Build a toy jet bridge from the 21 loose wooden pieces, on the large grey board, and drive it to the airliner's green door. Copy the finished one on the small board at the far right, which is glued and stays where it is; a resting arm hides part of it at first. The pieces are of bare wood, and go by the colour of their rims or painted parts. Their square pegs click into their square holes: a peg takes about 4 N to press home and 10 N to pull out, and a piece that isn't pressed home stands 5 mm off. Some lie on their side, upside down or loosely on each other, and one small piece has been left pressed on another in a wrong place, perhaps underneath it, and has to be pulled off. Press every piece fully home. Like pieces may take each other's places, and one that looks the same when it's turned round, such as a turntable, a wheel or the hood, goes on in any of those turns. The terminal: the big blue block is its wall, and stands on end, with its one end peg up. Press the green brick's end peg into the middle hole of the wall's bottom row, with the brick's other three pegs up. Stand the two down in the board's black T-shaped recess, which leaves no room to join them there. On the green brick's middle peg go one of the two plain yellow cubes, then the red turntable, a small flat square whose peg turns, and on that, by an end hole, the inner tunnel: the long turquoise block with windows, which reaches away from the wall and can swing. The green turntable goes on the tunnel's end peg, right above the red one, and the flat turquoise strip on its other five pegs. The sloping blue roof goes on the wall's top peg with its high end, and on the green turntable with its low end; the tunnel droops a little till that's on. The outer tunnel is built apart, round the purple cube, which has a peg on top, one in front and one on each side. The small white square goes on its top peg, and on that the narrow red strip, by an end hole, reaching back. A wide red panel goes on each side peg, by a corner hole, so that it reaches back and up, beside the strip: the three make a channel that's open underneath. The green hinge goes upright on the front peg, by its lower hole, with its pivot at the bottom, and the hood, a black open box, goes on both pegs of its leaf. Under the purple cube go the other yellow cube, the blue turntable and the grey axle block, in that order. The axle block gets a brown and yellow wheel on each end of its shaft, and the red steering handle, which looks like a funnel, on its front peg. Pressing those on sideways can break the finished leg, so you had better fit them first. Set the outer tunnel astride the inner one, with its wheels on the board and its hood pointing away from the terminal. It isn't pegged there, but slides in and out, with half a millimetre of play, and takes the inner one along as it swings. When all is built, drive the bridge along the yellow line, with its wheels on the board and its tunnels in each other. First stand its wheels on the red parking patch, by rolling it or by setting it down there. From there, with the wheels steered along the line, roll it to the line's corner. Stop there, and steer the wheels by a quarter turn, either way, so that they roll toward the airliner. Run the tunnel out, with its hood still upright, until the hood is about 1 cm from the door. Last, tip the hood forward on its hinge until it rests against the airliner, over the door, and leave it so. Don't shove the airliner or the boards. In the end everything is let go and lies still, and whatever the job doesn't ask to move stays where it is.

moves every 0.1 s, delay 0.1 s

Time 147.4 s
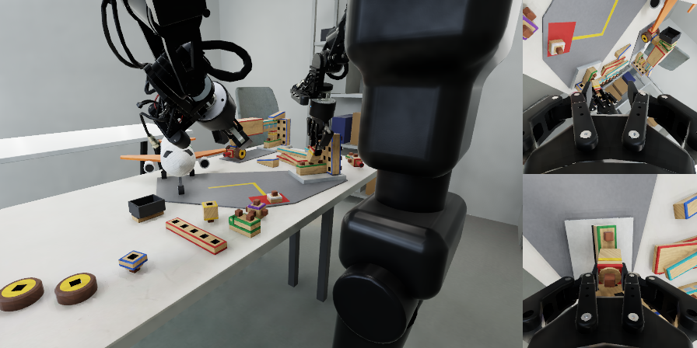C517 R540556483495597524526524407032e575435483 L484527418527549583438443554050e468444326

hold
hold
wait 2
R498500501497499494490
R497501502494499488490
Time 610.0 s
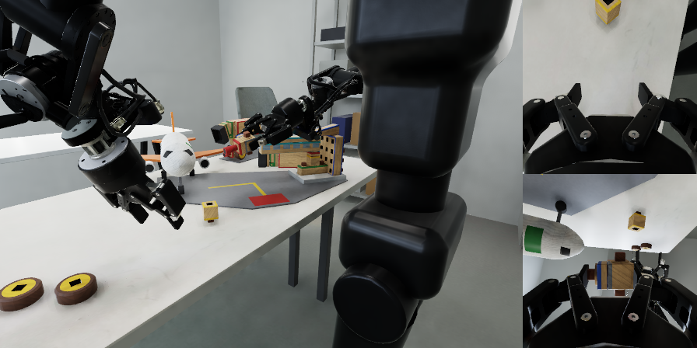C517 R484536425422543454443484581059e590482484 L456559370521590539591497458076e468452326

L473501477491513512500
L473501477491513512500
L472499476491513511500e497491514
L473498477491512510500e497491518
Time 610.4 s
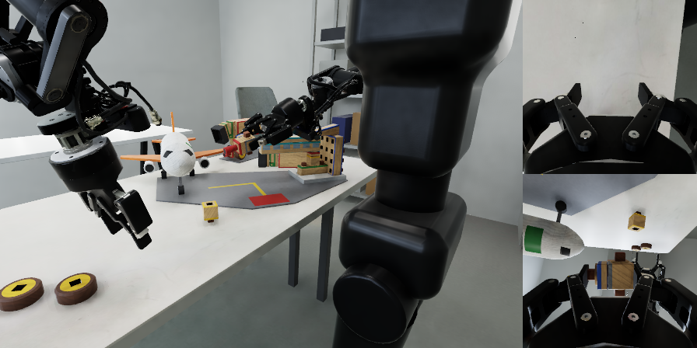C517 R484536425422543454443484581059e590482484 L447561358513597523580503441076e467449329

L481497487494507507500
L484497490495506506500
L482497487494507506500
L482497487494506506500e498494515
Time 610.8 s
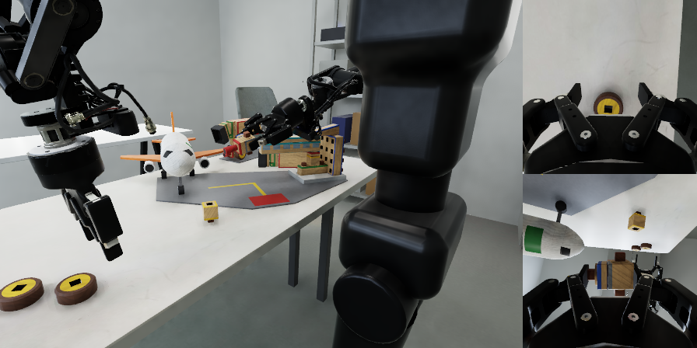C517 R484536425422543454443484581059e590482484 L439561350505599511573504431076e467447334

L486497492496505505500e498494517
L489499494496505504500
L491501497497503503500
L491502496498502503500
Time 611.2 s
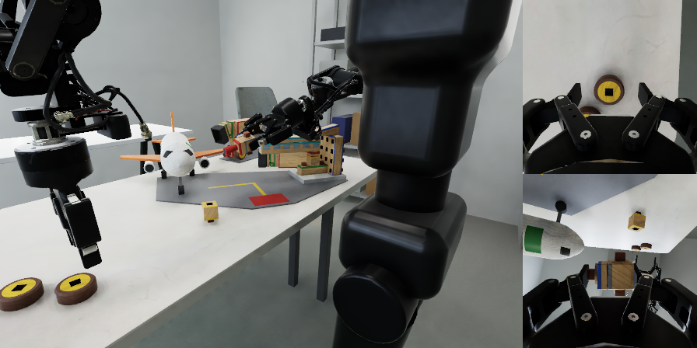C517 R484536425422543454443484581059e590482484 L436561348502600506569503427076e466446338

L491502495498502503500e499501513
L492502494498502503500e499501515
L491501497497504503500
L492501498498503502500
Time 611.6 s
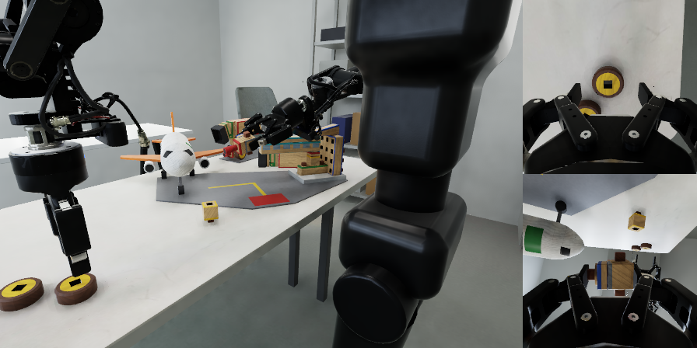C517 R484536425422543454443484581059e590482484 L434562345499600502566503425076e466447342

L494501499
L497500499
L497499501
L497499501
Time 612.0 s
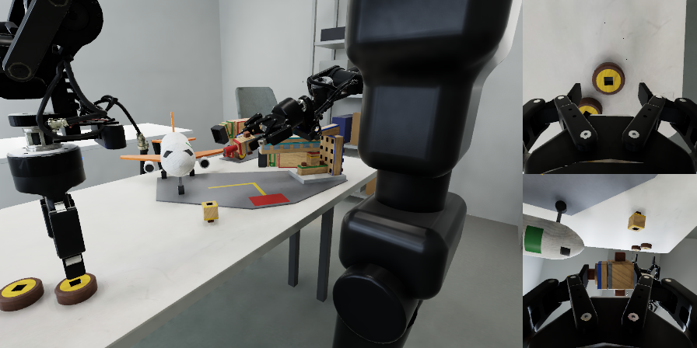C517 R484536425422543454443484581059e590482484 L433563344498600501566502424076e466447342

L497499501
L497499501
L498499501
hold
hold
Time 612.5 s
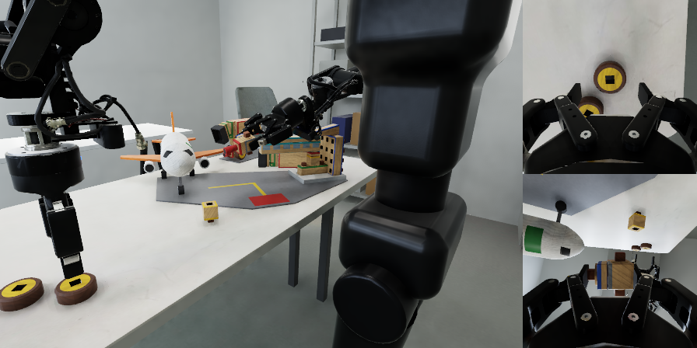C517 R484536425422543454443484581059e590482484 L432563344497600502565503424076e466449343

hold
L500509500
L500516501
L502517500
L501514500
L501512500
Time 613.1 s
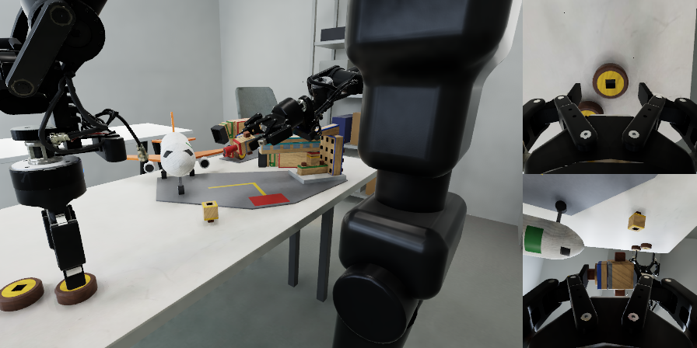C517 R484536425422543454443484581059e590482484 L433568344498600501565503424076e466453344

L501510500
L501508500
L500506500
L500506501
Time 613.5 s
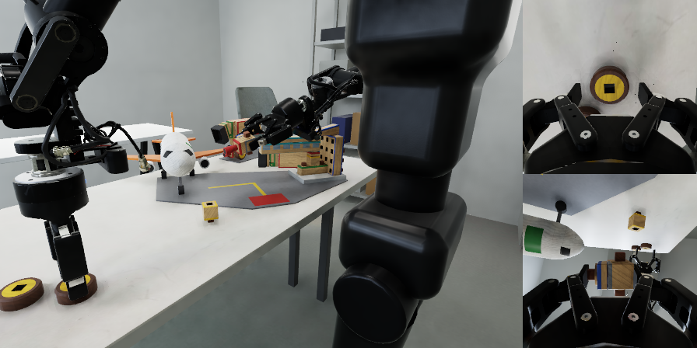C517 R484536425422543454443484581059e590482484 L433571344498600501565503424076e466456344

L500507501
L500508501
L500505500
L501502500500500500460
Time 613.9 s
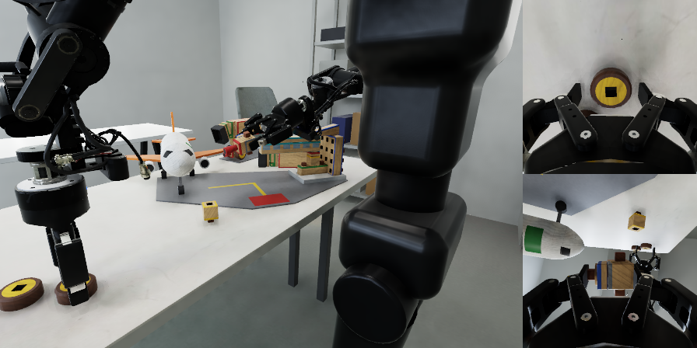C517 R484536425422543454443484581059e590482484 L433574344497600502565503424076e466458344

L501500500500500500460
L500500500500500500460
L499499500500500500460
L499500500500500500460
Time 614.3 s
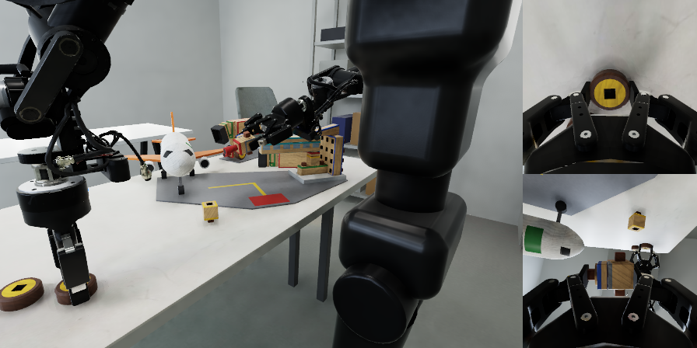C517 R484536425422543454443484581059e590482484 L433574344498600502565503424052e466459345

L500500500500500500460
hold
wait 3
R499498498 L501485502
R499495497 L502470505501499500490
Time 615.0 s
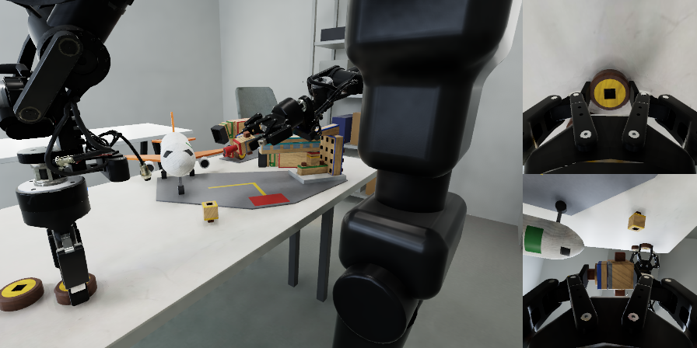C517 R484536425422543454443484581059e590482484 L434573345498600501565502424052e466456344

R499494497 L499472505
R499496498 L506481514505498501490
R499498500 L514487524507498500490
L517486531508498499490e502479504
